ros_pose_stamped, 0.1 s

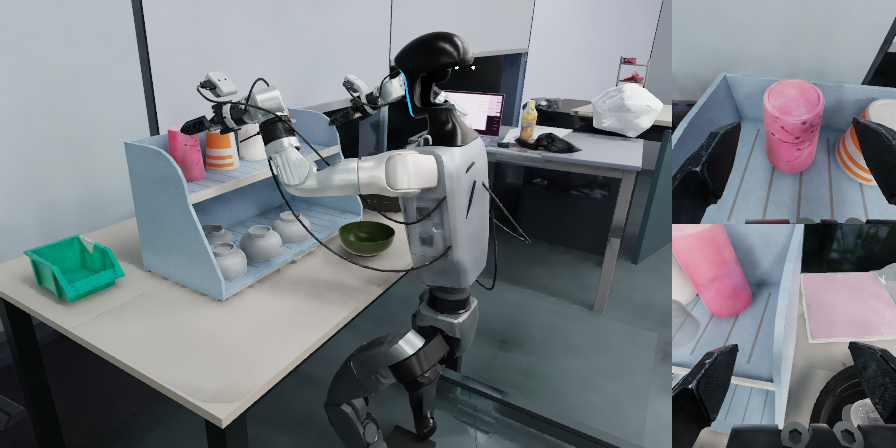R 384 -243 280, 86 13 -49, 13 -99 -4, 83. L 464 185 325, 95 12 -30, 12 -99 -1, 83. Camera -343 922 528, 49 -78 -37, -85 -53 0
right_pose: {position: {x: 0.3836, y: -0.2426, z: 0.2799}, orientation: {x: -0.863, y: -0.047, z: -0.501, w: 0.050}}
right_gripper: {position: 0.0834}
left_pose: {position: {x: 0.4638, y: 0.1852, z: 0.3253}, orientation: {x: -0.806, y: -0.045, z: -0.589, w: 0.039}}
left_gripper: {position: 0.0833}

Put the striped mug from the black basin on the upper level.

right_pose: {position: {x: 0.3667, y: -0.2704, z: 0.2772}, orientation: {x: -0.851, y: -0.020, z: -0.523, w: 0.031}}
right_gripper: {position: 0.0836}
left_pose: {position: {x: 0.4638, y: 0.1846, z: 0.3242}, orientation: {x: -0.808, y: -0.047, z: -0.587, w: 0.039}}
left_gripper: {position: 0.0836}
